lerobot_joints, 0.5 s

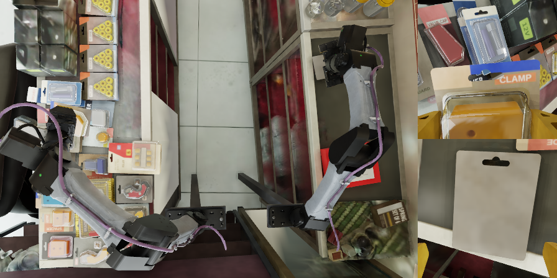R joints -9 144 123 -52 13 64, 539 -303 76, 24 -26 -94, -94 -29 -16, 92. L joints 54 111 94 -40 18 -24, 329 550 223, 56 24 -79, 81 -35 46, 64. Camera 273 188 974, 1 -6 -100, -1 -100 6
{"right_j1.pos": -9.2, "right_j2.pos": 144.2, "right_j3.pos": 123.0, "right_j4.pos": -52.1, "right_j5.pos": 12.5, "right_j6.pos": 63.6, "right_grip.pos": 99, "left_j1.pos": 54.1, "left_j2.pos": 110.5, "left_j3.pos": 94.2, "left_j4.pos": -40.2, "left_j5.pos": 18.1, "left_j6.pos": -24.2, "left_grip.pos": 69}

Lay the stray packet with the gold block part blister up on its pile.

{"right_j1.pos": -10.4, "right_j2.pos": 145.8, "right_j3.pos": 124.1, "right_j4.pos": -50.3, "right_j5.pos": 17.8, "right_j6.pos": 65.0, "right_grip.pos": 100, "left_j1.pos": 65.0, "left_j2.pos": 127.9, "left_j3.pos": 116.9, "left_j4.pos": -62.6, "left_j5.pos": -2.4, "left_j6.pos": -18.5, "left_grip.pos": 45}
